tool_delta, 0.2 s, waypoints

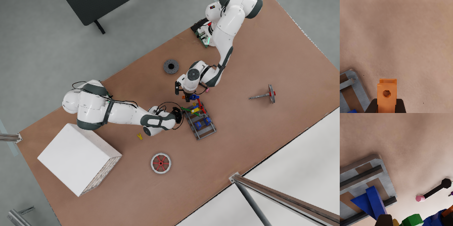R 83 1360 259, 65 61 45, -24 -39 89, 0. L 108 1345 366, -4 100 -9, 0 9 100, 18. Camera 1466, -1 98 18, 100 1 0

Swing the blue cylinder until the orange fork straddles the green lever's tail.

R494509511500500499500 L490500502494500499482
